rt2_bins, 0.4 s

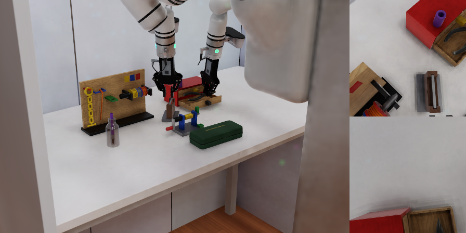R 462 -164 49, 20 -5 -98, -97 15 -20, 14. L 416 47 104, 18 -18 -97, -72 -70 0, 17. Camera -631 852 578, 72 -57 -39, -62 -78 0

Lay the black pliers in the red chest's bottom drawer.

0 128 128 119 126 127 130 255 128 128 128 128 128 128 191
